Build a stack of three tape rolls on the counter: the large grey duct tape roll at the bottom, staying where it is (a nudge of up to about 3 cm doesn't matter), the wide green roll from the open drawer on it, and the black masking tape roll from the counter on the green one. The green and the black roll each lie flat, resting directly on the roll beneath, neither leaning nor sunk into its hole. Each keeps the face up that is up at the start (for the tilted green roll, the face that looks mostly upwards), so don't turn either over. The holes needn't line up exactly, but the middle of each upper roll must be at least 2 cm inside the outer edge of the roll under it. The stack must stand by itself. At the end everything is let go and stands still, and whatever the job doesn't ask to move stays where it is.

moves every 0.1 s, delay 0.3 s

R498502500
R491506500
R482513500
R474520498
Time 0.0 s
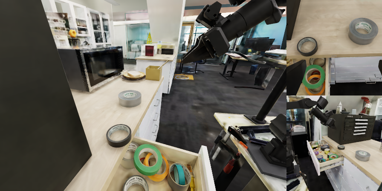C527 R534515342427563524532501595086

R467528497
R462535494
R460542491500499500500
R461548488
R462552484501499501500
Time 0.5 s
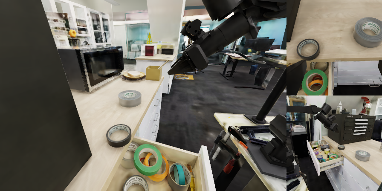C527 R522526341427564524532501595086

R465558479
R471560476
R477560473500499501500
R484560472
R490559472501499501500
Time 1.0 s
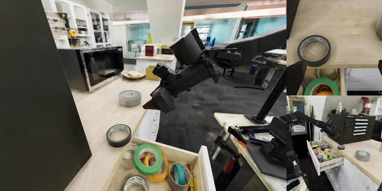C527 R504552332426563524531500595086

R496555473501499502500
R502551473
R506545476500499502500
R508538480
R510532483
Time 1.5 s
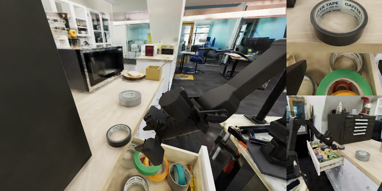C527 R499582318425562523529499596086

R509525487
R507517491500500501500
R504509495
R501503498
hold
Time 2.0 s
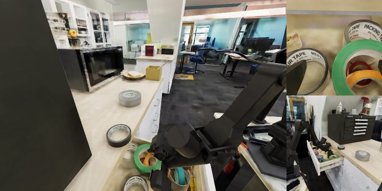C527 R504599309424561522528499596086

hold
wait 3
R498502501500500501462
R495504503500500500462
R493504502499499500476
R495503502
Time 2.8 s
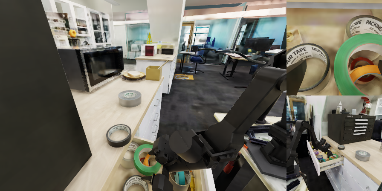C527 R505601308424560522528500596079

R497505500500499500507
R497505501
R497504500
R498504501
R498503501
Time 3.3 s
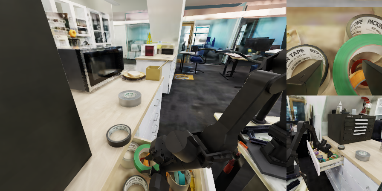C527 R503603309423561522528501596047

R497503501499500500500
R497503500
R498503500
R499503500
R499504501
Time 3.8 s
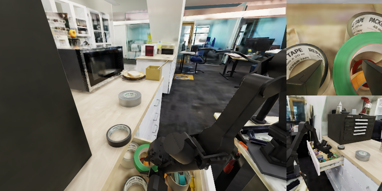C527 R502605310423561521527501596047

R498504500
R499505501
R498504500
R498504500
R499502500
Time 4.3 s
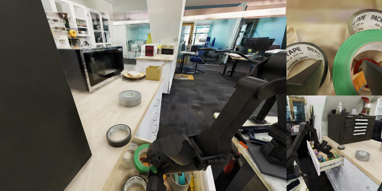C527 R501607310424561521527501596047

hold
hold
hold
R500500499500500500460
R500499499500500500460
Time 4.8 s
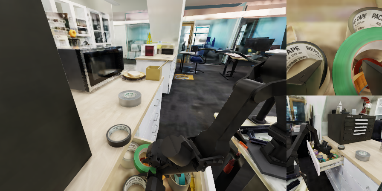C527 R501609310424561521528501596047

R500499500500500500468
R500499501500500500479
R500500500500500500479
R500500500500500500479
hold
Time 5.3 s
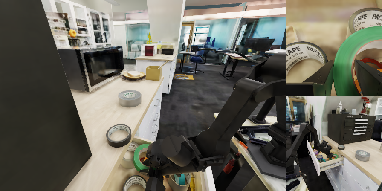C527 R500608310423561521527501596021

hold
R502490500
R505480500
R507468499
R507462498499500499490
R505452499499500498490
R503445500499501498490
R500442500500501497490
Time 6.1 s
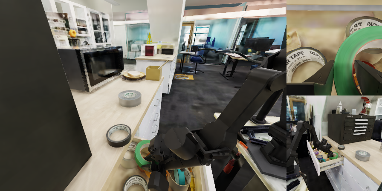C527 R502600310424561521527501596021

R497443501
R493449501500500498490
R491456501
R495475501
R498491500
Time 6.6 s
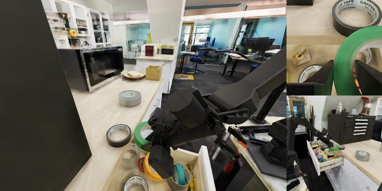C527 R502573310427565521528501596021

hold
hold
hold
hold
hold
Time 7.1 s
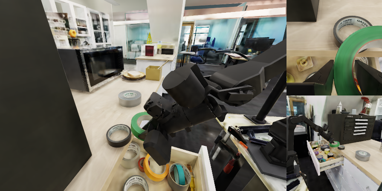C527 R500564310427565521528501596021

R498499502499500499490
R493499507
R485497515500501499490
R478497523501501498490
R473495531501500498490
R470496538500500497490
R469496547500501497490
R470498552500500497490
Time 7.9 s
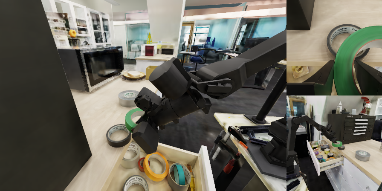C527 R493563317429567521529500596021

R473500559
R477500563500500498490
R481502564
R487501564
R492504561500500499490
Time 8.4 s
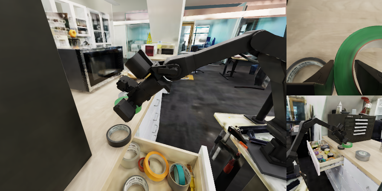C527 R478563342432570522530499595021

R497505557
R500504549
R503505541
R503504530
R502503517
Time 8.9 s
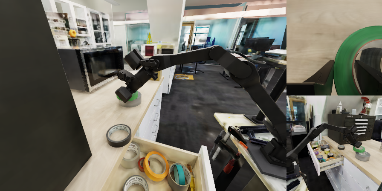C527 R474566373434572522531499595021

R500501506
R500499501
hold
hold
hold
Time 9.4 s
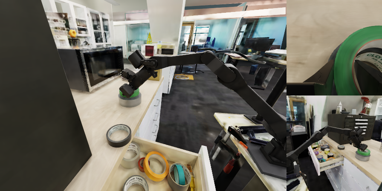C527 R475567384434572522531500595021

R500501499500500499490
R501504499499500498490
R501505499499501498490
R501505499499500498490
R501504500
R500503500
R500504500
